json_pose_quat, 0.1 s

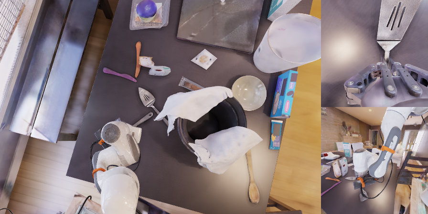R 485 224 20, 9 -4 -100, 45 89 0, 12. Camera 519 72 1431, 10 5 -99, 47 -88 0
{"arm": {"position": [0.485, 0.224, 0.020], "rotation": [0.047, 0.230, 0.972, -0.010], "gripper": 0.012}}

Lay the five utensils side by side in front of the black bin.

{"arm": {"position": [0.466, 0.231, 0.039], "rotation": [0.051, 0.230, 0.972, -0.010], "gripper": 0.000}}
